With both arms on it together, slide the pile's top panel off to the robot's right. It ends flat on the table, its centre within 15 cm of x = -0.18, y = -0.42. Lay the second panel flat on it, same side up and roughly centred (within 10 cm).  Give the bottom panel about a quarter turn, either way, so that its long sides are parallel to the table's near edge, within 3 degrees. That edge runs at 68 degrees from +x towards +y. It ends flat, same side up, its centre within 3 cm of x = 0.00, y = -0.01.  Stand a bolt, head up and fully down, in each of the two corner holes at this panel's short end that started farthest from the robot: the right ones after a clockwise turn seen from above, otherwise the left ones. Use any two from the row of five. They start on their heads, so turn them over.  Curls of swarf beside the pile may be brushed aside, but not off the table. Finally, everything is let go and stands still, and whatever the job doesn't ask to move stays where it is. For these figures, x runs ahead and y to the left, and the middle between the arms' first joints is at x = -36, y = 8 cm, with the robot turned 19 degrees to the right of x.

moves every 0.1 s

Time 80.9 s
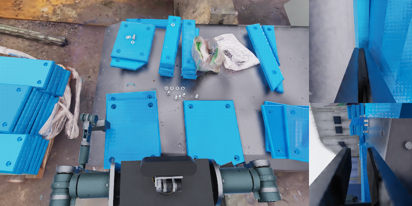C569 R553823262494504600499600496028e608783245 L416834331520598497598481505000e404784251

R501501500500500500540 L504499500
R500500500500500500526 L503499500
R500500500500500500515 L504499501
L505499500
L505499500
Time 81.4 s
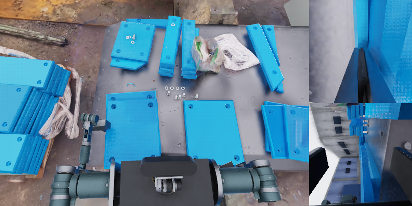C569 R553824262494504600499600496066e609783245 L416834330518598496598482505000e405784251

L505499500
L505499501e509501501
L505500501e510501501
L506500501
L505500500
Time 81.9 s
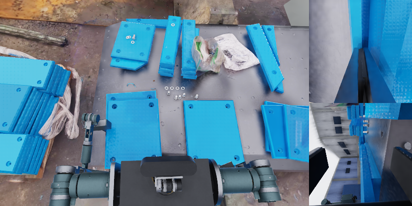C569 R553824262494504600499600496066e609783245 L417834331518598496598482505000e408784251

L507500500
L508499501500501499500
L510499501
L511500501
L510500501
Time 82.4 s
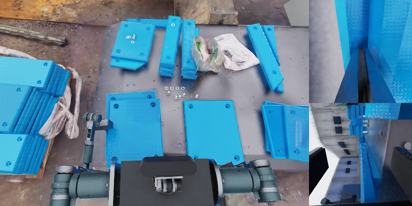C569 R553824262494504600499600496066e609783245 L421834331519598496598482505000e409784252

L510499501
L510499501
L510500501
L509500501
L510499501
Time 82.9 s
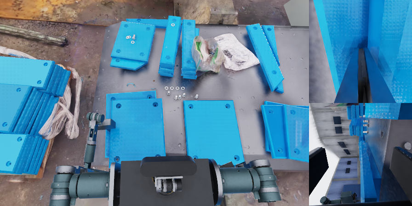C569 R553824262494504600499600496066e609783245 L425834332519598496598482504000e411784253

L510499501500501499500
L510500501
L510500501
L509499501e497500502
Re504500496 L510500501e495500502
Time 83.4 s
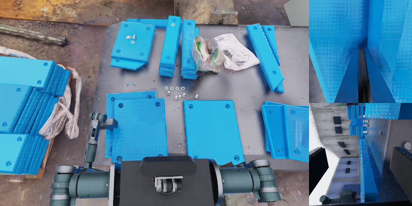C569 R553823262494504600499600496066e609783244 L429833332519598496598481504000e412784253

Re504500496 L510500501
L509499500500501500500
L509499500
L510500501
L510500501
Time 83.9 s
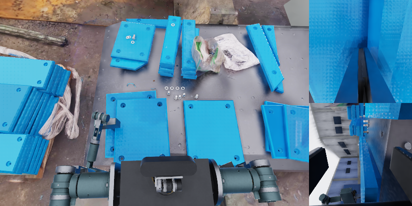C569 R553824262494504600499600496066e609783244 L433833333519598496598482504000e412784254

L510499501
L510499501500501499500e495500503
L510500501e494500503
L509500501
L509499501
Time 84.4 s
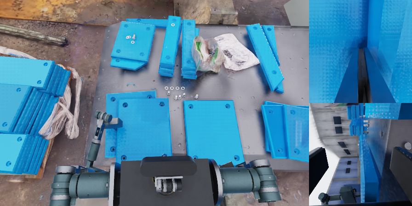C569 R553824262494504600499600496066e609783244 L437833333519598496598481503000e412784255

L510499501
L510500501500501500500
L510500500e496500503
L510499500500501499500e495500503
L509499501
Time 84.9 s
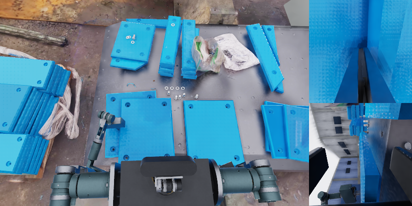C569 R553824262494504600499600496066e609783244 L441833334519598495598481503000e412784257

L509500501
L510500501500502500500
L510499501
L510499501
L510500501e495500503
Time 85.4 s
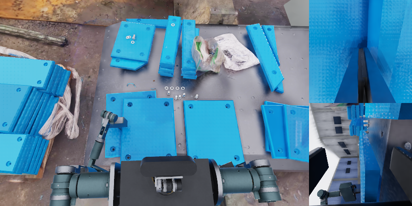C569 R553824262494504600499600496066e609783244 L445833334518598495598482502000e413784258

L510500501e493499504
L509499501
L509499501500502499500
L510499500
L510500500
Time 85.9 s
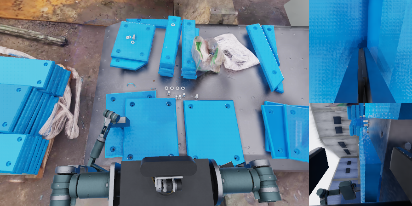C569 R553824262494504600499600496066e609783244 L449833335519598495598481500000e413784260

L510499501
L510499501e496499505
L510499501e494499505
L508499501501502500500
L506499501
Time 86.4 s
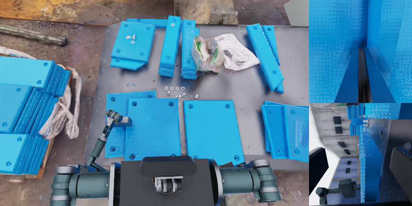C569 R553824262494504600499600496066e609783244 L452833335518598495598482500000e412783262

L506500500
L507500500
L507499500
L506499501e495499505
L506499501e494499505
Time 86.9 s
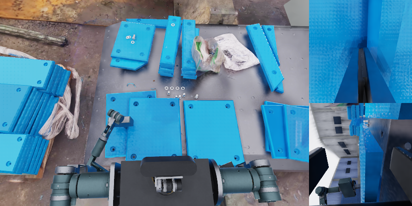C569 R553824262494504600499600496066e609783244 L455833336518598495598482499000e412783263

L506499501
L505500500
L505500500
L505499500
L505499500
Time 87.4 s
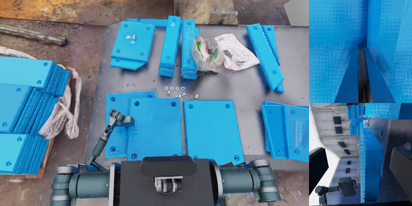C569 R553824262494504600499600496066e610783244 L456833336518598495598482499000e412783264

L505500500500501499500e495499504
L505500500e494499505
L503500500
Re503500496 L504499500
Re503500496 L504499500
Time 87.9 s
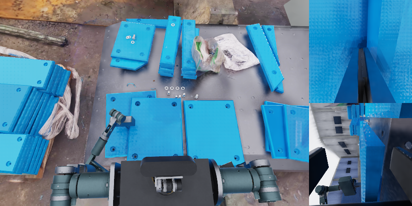C569 R553823262494504600499600496066e610783243 L457833336519598495598481498000e411783265

L504500500
L505500500
L505499500
L505499500
L504499500
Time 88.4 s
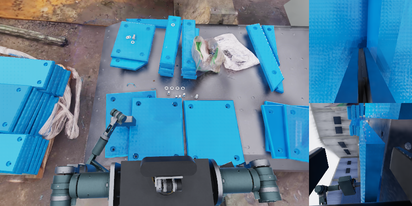C569 R553824262494504600499600496066e610783243 L459833336519598495598481498000e411783265

L503500500e495499504
L502500500e495499504
hold
L502499500
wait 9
R499504504 L500501502
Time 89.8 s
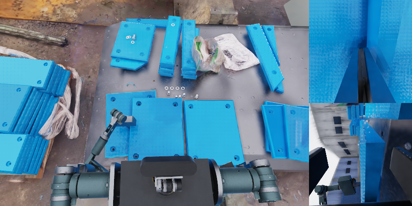C569 R553824262494504600499600496066e610783243 L459833337519598495598481498000e410783266

R497508509 L498502504
R497509511 L496502505
R497508511 L496502506
R497508510 L495502506
R497506508 L497502505
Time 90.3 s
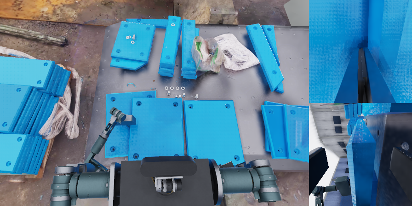C569 R551828267494504600499600496066e609783244 L459834339520598495598479497000e410782268

R498503510500500500486 L499501508
R499501513500500500486 L500500512
R500500514 L500500515
R500500514 L500500515
R500501515 L500500515
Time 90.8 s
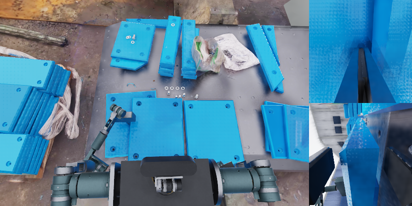C569 R550829273494504600499600496052e610783249 L458834345520598495598480497000e410781273

R500501512 L500500512
R500500512 L501500512
R499500514 L501500514
R499500515 L501500515
R500500514 L500500515
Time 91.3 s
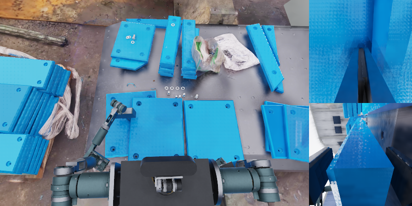C569 R550829280494504600499600496052e611783253 L458835352520598495598480497000e411778279

R500500514 L500500515e496493515
R500501512 L500500512e495494513
R500500506500500500489 L499501512
R500500502500500500489 L501501513
L502501514
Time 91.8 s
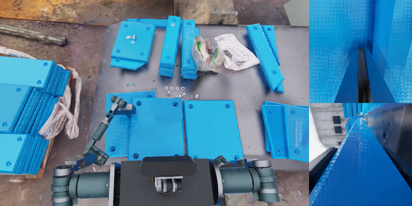C569 R550829284494504600499600496041e611783256 L459835359520598495598480497000e411775285

L502501514
L501501514
L501500513
L501500511
L501500508e496495509
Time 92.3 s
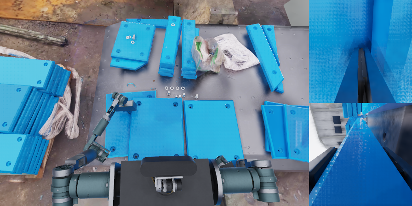C569 R550829284494504600499600496041e611783256 L460836365520598495598480497000e412773290

R500500500500500500494 L501500503e494496506
R500500500500500500494 L500500501
R500500500500500500463 L503500500
R500500500500500500464 L504500500
R501500499500500500466 L505500500
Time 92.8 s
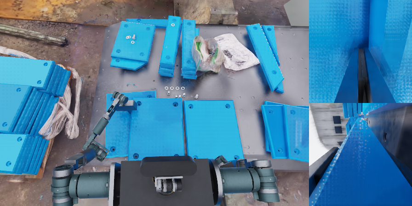C569 R550829284494504600499600496035e611783256 L460836366520598495598480498000e411772292

R502500498500500500466 L505499501
R502500499500500500466 L506499502
R503500499 L507499502
R502500499 L505499501e496496506
R501500499 L505499501500501500500e495496506
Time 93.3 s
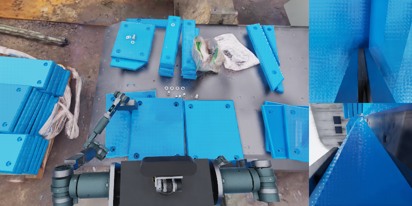C569 R551829284494504600500600496035e612783256 L461836366519598495598481498000e411771293

R502500499 L504499501
R502500499 L504498501
R501498499 L503499500
R500496500
R500496500501500499490e496500505 L501499501
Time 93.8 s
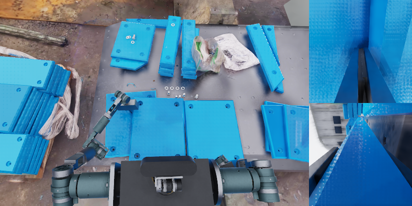C569 R552829284494504600500600496035e613783257 L463836366519598494598481497000e411770294

R499497500e495500505
R498497500 L500500500
R499496500 Le494498503
R499496500 Le494498503
R499496500 L499499501
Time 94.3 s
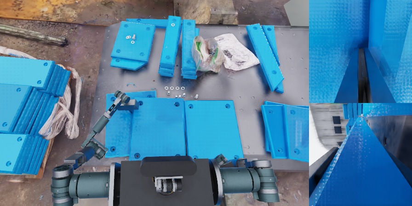C569 R552828284494504600500600496035e612783258 L463835367519598495598481497000e410770295

R499496500501500498490
R499497500
R498496500
R499495500
R499495500 L500500500
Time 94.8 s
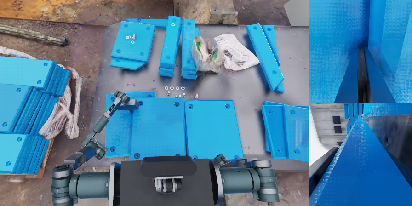C569 R552828283494504600501600496035e612783258 L463835367519598495598480497000e410770295

R499496500501500498490 L499500500
R499496500e495500505
R499496500e495500506
R498497500
R499498500
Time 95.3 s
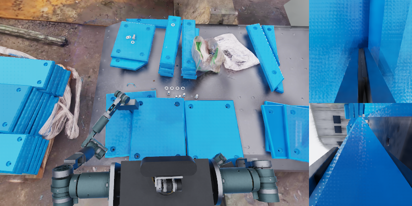C569 R552827283494504600503600496035e611782260 L463835367520598495598480497000e410770295

R499498500
R499498500
R499498500
R499498500
R499498500
R499498500
R499498500
R499498500
R499498500
R499498500
R499498500
R499498500 L501500501
R499498500 L502500502500501500500
R499498500 L503500502
R499498500 L504500503
R499498500 L505500503500501500500
R499498500 L505499503
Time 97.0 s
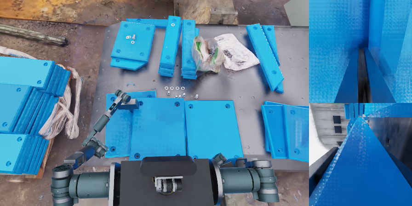C569 R552827283495504600503600496035e611782260 L463835368519598494598481496000e411769297

R499498500 L505499503
R498498500 L505499503500502499500
R498498500 L506499503
R498498500 L505500503
R498497500 L506499503e498495506
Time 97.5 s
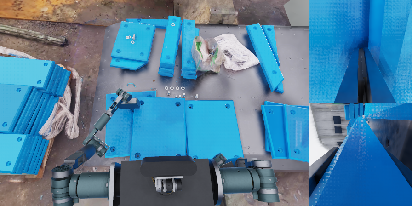C569 R552827283495504600503600496035e611782260 L465836369519598494598481495000e412767299

R498498500 L506499503e498495507
R498498500 L505499503500502500500
R498497500 L505499503
R498497500 L506499504
R498498500 L507499503
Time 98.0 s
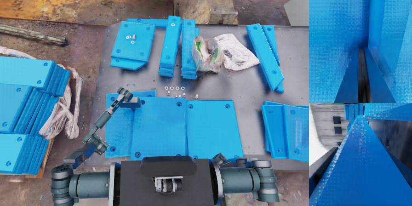C569 R553827283495504600502600496035e611782260 L467835371518598493598481494000e412765301

R498498500 L506499503501502499500
R496494501 L506499503
R497496500 L505500502
R491487500503499498490 L506499503e499494507
R494483501504500498490 L504499502e496494507
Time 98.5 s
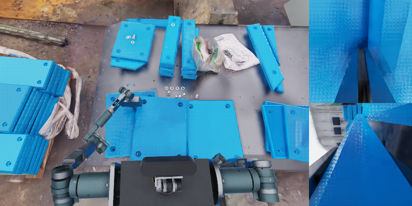C569 R553829283495505600501600495035e610782260 L469835372519598493598480492000e413764303

R496493501502499497490 L503500502500501500500
R495493501502499497490e503500498 L504500502
R492486503503499498490 L504499502
R491485502503499498490 L500497501
R491481503504499498490 L497496500
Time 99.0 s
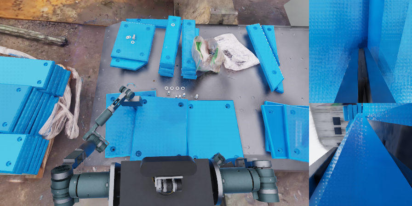C569 R553829283495504600500600496035e610782260 L470835373519598493598480491000e413763305

R496493501501499497490e506500496 L495495501
R494486503503498497490e506500498 L494495501
R490483502504497498490e504500499 L496497501
R491481503504498498490e505500499 Le496497503
R498494500501500497490 Le496497503
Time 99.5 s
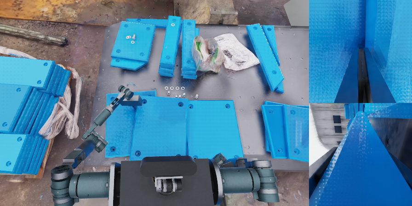C569 R552827283494504600502600496035e611782260 L469833373520598493597479491000e411762305

R498498500
R498498500
R499498501
R499497501
R499497500
R498498500
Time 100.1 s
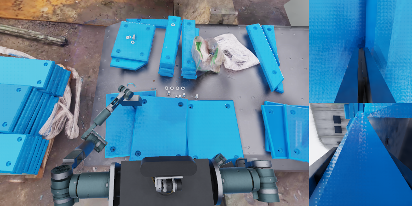C569 R552827283494504600502600496035e611782259 L469833373520598493597479491000e411762305

R499498500
R499498501
R498498501
R499498500
R499500500
R498502500500500500490 L499501500
R498503500
R499504500500500500490
R499504500499500500490 L499501500
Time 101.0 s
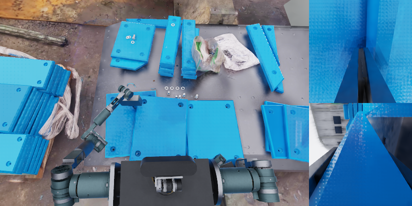C569 R552829283494504600501600496035e610783258 L469833374520598493597479491000e410762305

R499504500
R499502500500500501526 L499502496500499501500
R499500500500500501526 L499503491500499503500
R499500500500500500520 L499503489500500503500
L499503489501501503500
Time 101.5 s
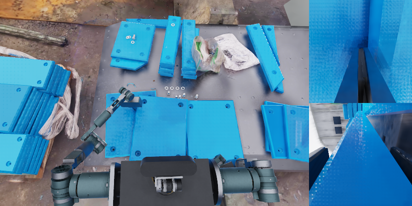C569 R551829283494504600499600496060e610783258 L468834371517598494598483491000e410764303

R500500494 L499502489
R500500488 L499501489500500502500
R500500485 L498500489500500503500
R500499485 L499500489500500503500
R500499486 L499500490500500503500
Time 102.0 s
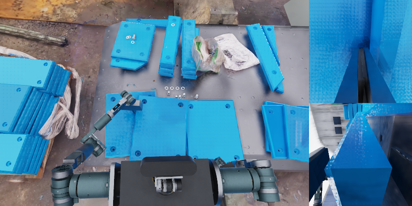C569 R552829277495504600500600496060e609783254 L468834365512599494599488491000e409766300

R500499486 L499500490500500503500
R500500486 L499500489500500503500
R500500485 L499500489501501502500
R500499485 L499500489501501502500
R500499485 L499501489500500503500
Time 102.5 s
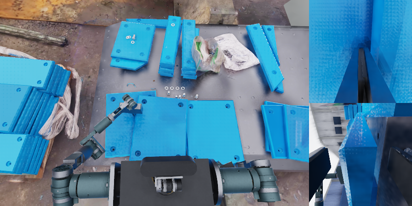C569 R552829270495504600500600496060e608783248 L467834359507600495599493491000e408768298

R500499486 L500501490500500503500
R500499486 L499500489500500503500
R500494491500500500460 L499500492
R501488496500500500460 L500501495
R501487499500499500461 L500501496
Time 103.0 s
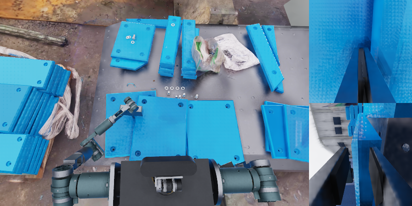C569 R552826265495504600499600496011e608783246 L467834355504600495599496491000e408769296

R501488499500499500480 L499501496500500501500
R501489499 L499501497
R501490499 L500501497500500501500
R500492500 L500501498
R500492500 L500500498
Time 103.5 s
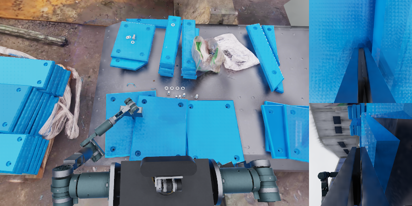C569 R553820264494504600499600496000e610783248 L467834354502600495600497491000e408770295

R501492500 L500500498500500501500
R501493499 L500501498
R500494499 L500501498
R500495500
R500495500 L500500499
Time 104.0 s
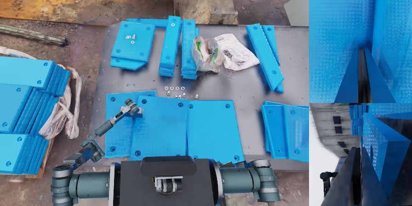C569 R553817264494504600499600496000e610783250 L467834353501600495600498491000e408770295

R500495500 L500500498
R501496500 L500500498501500501500
R501496500
R500496500 L500500499
R500497500 L499500499
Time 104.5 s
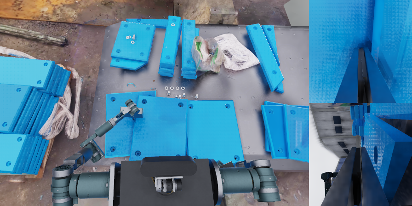C569 R553815264494504600499600496000e611783251 L467834353500600496600499491000e408770294

R500497500
R500497500 L500501499
R500498499
R500498500
R500497500
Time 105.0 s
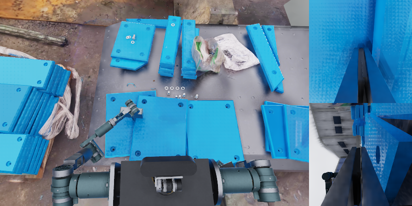C569 R553814264494504600499600496000e611783251 L466835352500600496600499491000e408771294

R500497500 L500500499
R500498500e495500505
R500498500e494500505 Le505502497
R499497500 L499500500e505502497
R500497500 L501500499499500501500
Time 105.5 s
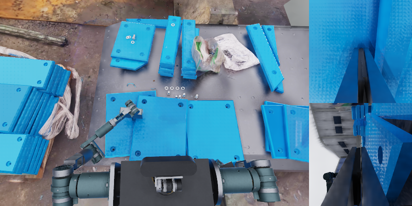C569 R554813264494504600499600496000e610783253 L466835352499600496600500491000e408771293

R500498500 L500500499
hold
hold
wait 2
R501501503498501501500e501500502
R506503510495503505500e505499508
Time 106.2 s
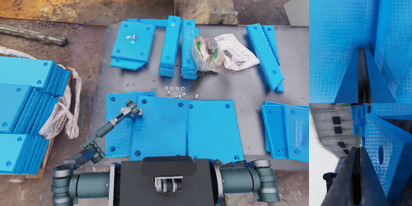C569 R554812265495506600497600494000e610783254 L466835351499600495600501491000e409771293

R511506519491506511500e510499516
R514507527488509515500e514497523
R516505533486512519500e518496528
R517501535485513523500e520493531
R516496535486514525500e521491533
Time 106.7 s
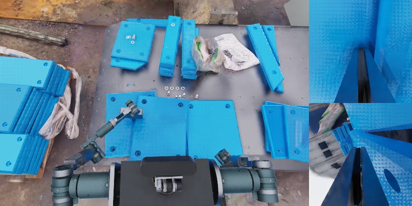C569 R562815279507532594461588473000e618781267 L466835351499600495600501491000e409771293

R513491534488514525500e520490532
R509487530490514524500e518489529
R506485525492512521500e515490524
R504487519494508517500e513491519
R503491511497505510500e508494511
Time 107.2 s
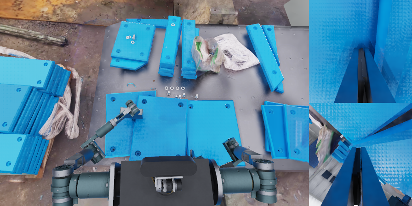C569 R565809292510551585427562471000e626776279 L466835351499600495600501491000e409771293

R501496505499502503500e503498504
hold
hold
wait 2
R497501504500500502500e500499503
R488504515499500506500e500495512
